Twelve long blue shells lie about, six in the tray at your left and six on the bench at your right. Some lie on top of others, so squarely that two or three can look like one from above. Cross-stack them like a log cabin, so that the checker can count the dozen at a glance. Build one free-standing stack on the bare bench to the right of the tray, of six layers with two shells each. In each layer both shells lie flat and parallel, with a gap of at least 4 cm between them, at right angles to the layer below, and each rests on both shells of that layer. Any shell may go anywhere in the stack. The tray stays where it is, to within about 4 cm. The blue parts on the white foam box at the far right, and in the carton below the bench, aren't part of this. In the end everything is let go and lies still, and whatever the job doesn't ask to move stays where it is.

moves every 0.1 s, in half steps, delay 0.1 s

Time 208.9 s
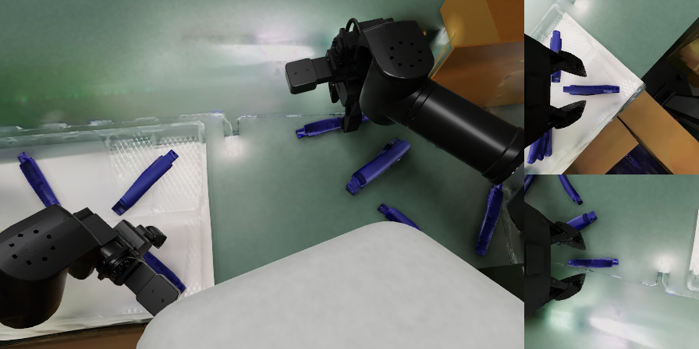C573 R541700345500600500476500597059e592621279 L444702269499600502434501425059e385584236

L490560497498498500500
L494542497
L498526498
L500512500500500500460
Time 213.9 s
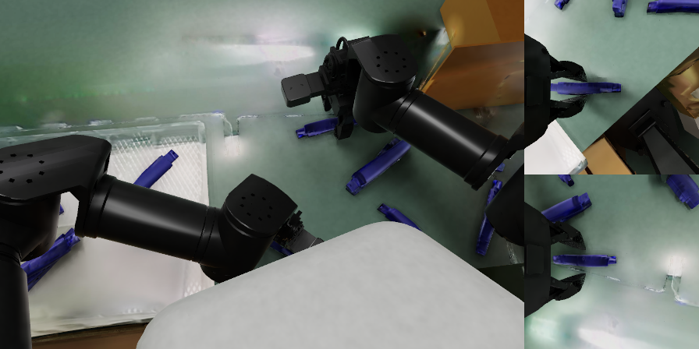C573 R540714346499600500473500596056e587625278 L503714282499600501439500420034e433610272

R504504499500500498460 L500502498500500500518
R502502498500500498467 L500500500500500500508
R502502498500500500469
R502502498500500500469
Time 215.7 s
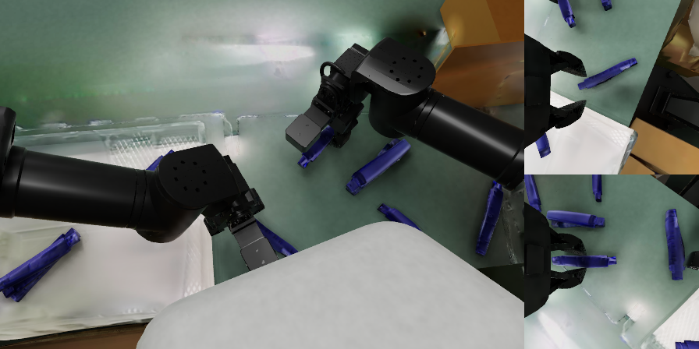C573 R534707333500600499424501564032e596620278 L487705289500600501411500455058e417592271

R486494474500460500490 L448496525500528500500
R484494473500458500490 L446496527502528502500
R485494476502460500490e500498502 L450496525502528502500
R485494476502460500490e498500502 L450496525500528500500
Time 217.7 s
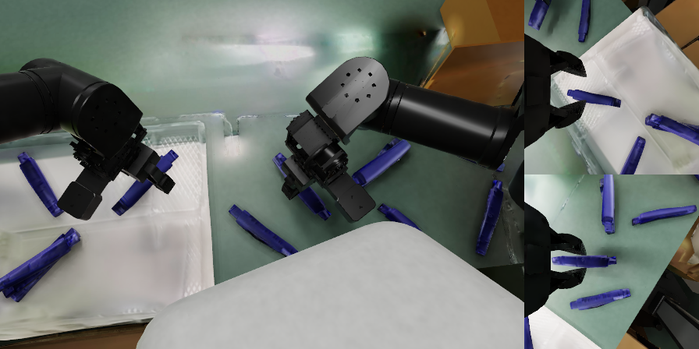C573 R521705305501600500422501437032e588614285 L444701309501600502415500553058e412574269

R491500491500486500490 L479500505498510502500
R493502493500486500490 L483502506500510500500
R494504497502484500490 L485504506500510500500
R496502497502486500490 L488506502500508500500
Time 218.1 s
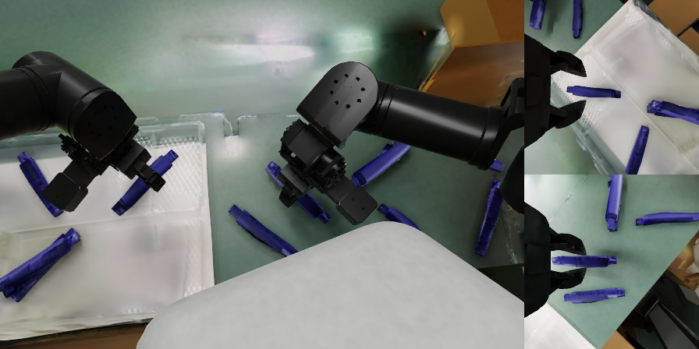C573 R520706302501600500430500428032e586615285 L440701310501600501420500560058e413573269

R494502497500488500490 L490506503500508500500
R494502497500490500490 L492506501500508500500
R496502499500490500490 L492506501500508500500
R498502498500490500490 L492506501500508500500
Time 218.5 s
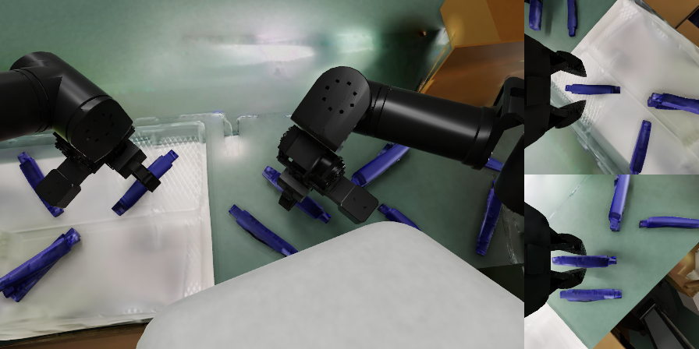C573 R519707301501600500436500423032e584615286 L438702311501600502423500564058e413573269

R496500501502494500490 L496504499
R498498502
hold
hold
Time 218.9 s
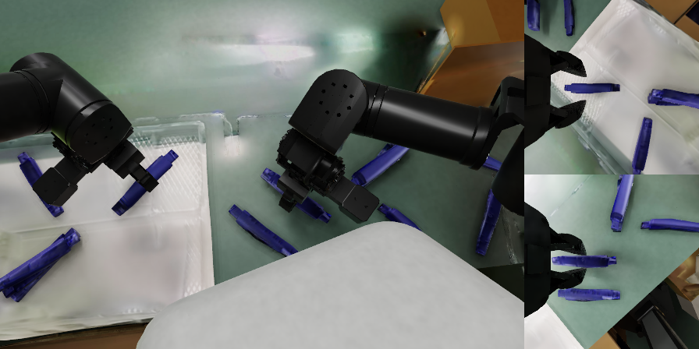C573 R519707301500600500439500421032e584615286 L437703311501600502425500566058e413574269

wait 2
R500514502 L500524498
R500528502 L498544500
R498532498 L496550497
R498528498 L496544497
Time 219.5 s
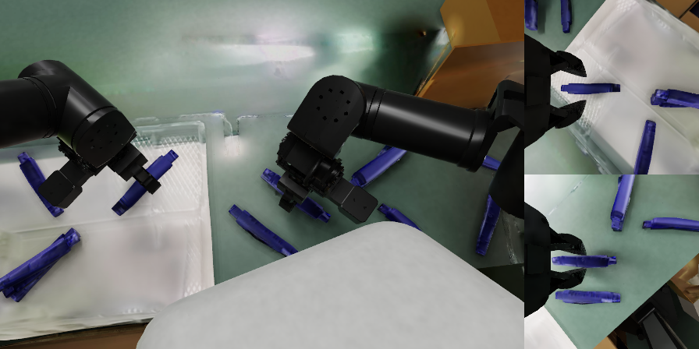C573 R519710301501600501439501421032e583616285 L437708311501600502425500566058e414577270

R498520498 L498532498
R498512498e495492505 L498520498
R496506497498500500520e497490506 L498508502500500502460
R502500502500498500520 L498502502500500502460
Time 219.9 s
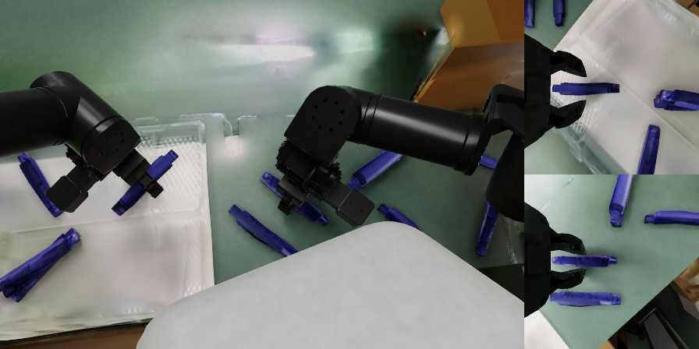C573 R519714301500600500439500421032e582617285 L437713311501600501425500566055e415581271

R500498502500500500518 L498500500500500500460
R500498502500500500508 L498502500500500500468
L498502500500500500468
L498500500500500500467
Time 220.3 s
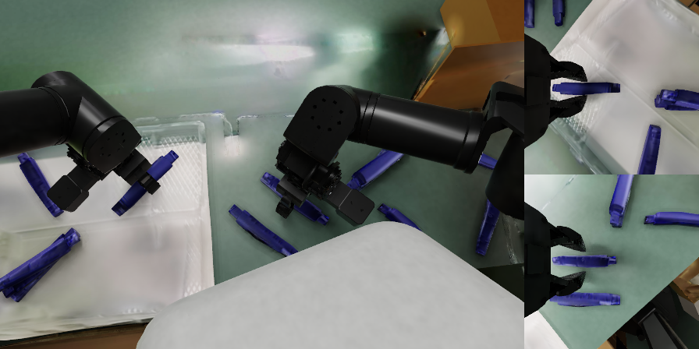C573 R519714301501600500439500421050e582616285 L437713311501600501425500567034e415581271

hold
hold
R500482500 L498482500
R500464500 L500464500
R511462508502516500500 L518458499
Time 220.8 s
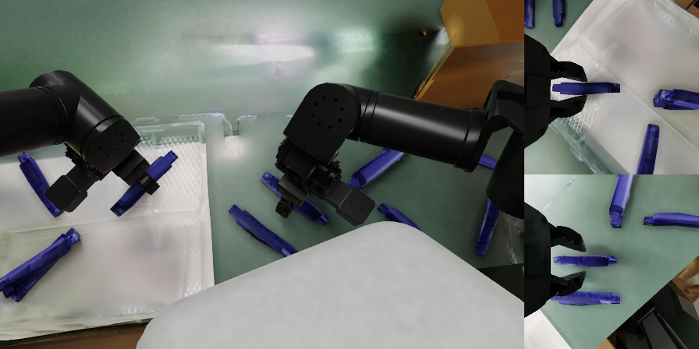C573 R519712301501600499439500421050e583616285 L437712311501600501425500567034e415580271

R524470514502534500500 L535464497500498500490
R536480513500540500508 L550476493
R537486509498540500508 L555482496
R537492509498540500507 L556488492
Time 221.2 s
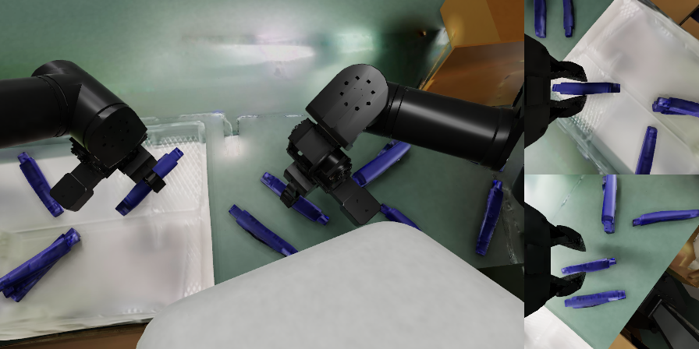C573 R523706304500600500423500437053e591614284 L443706310500600501424500565034e416576271

R539494510500540500500 L556490492500498498490
R541494508500538500500 L556494490
R539494508498538500500 L558496490
R539496510498540500500 L558496490
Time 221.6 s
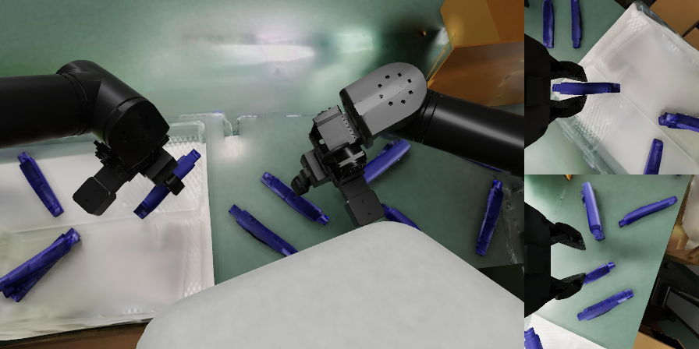C573 R530704307500600500408500461058e600614280 L453705308501600501423500564034e419575273

R539496510498540500500 L558494490
R539496508498540500500 L558494490500498500490
R539494508500540500500 L558494490
R539494508500540500500 L558494490
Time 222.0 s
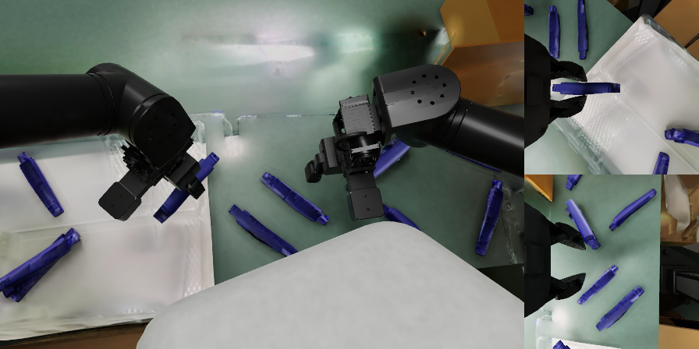C573 R537703310500600500401500490058e607613275 L463704306500600501423499564034e424576275

R540496506498540500500 L558494490
R539496508498538500500 L558496488
R539496508498538500500 L558496490500498498490e517516507
R539494508498540500500 L558494490e515520506
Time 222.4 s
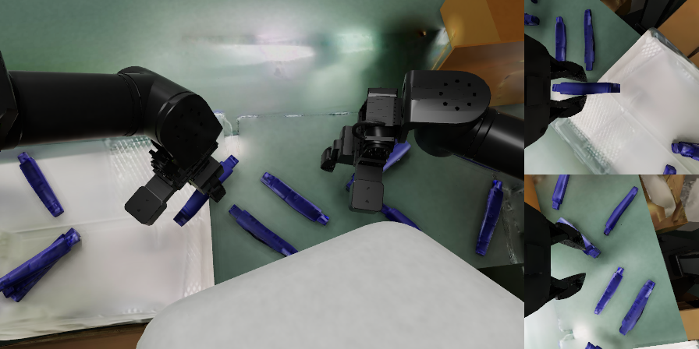C573 R545701313500600500402500518058e614613270 L473703304500600501422499563034e429577277

R539494508498540500500 L558494488
R537496507500540500500e522506473 L558494490
R537496507500540500500e520508473 L558494490
R538496505498538500500 L558494492500498498490
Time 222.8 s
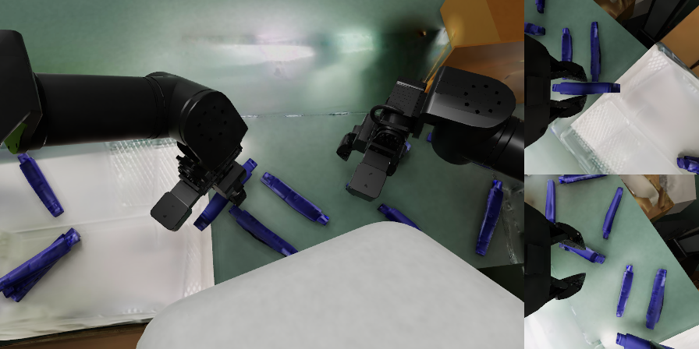C573 R552700316500600500411500546058e618612266 L483703302500600501422500562034e433580279

R537496507498538500500 L556496492e518526505
R524498503498522500500 L535496495e504528501
R520500501498518500500 L536496491
R522500503498522500500 L533496495
